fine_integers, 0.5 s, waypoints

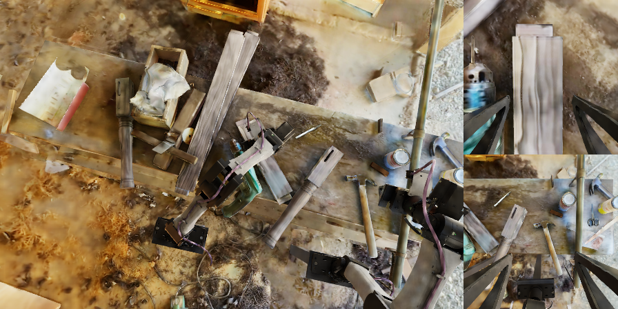R 274 -353 309, 45 0 -89, -2 -100 -1, 90. L 427 84 41, 32 25 -91, 62 -78 0, 90. Camera 97 123 1138, 22 5 -97, 21 -98 0
27381,-35331,30868,-30509,292,-7204,8960,42710,8422,4102,-27824,-9721,-5974,8960

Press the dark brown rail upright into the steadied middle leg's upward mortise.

27380,-35330,30871,-30508,292,-7205,8960,42475,8958,2083,-27595,-9587,-5854,8960
